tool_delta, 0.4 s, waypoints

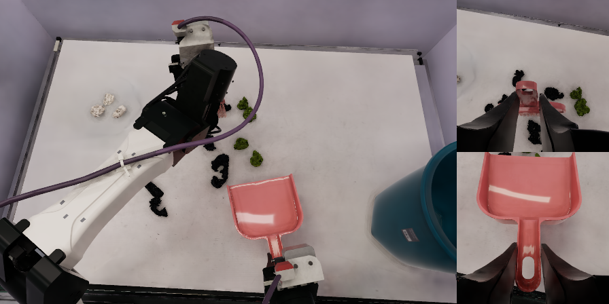R 96 580 -1, -13 48 87, 98 -5 18, 25. L -68 541 362, -14 43 89, 99 -1 16, 21. Camera 763, 0 94 34, 100 -1 0

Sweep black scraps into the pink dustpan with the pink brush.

R473449528498503504475 L500500500500500500479
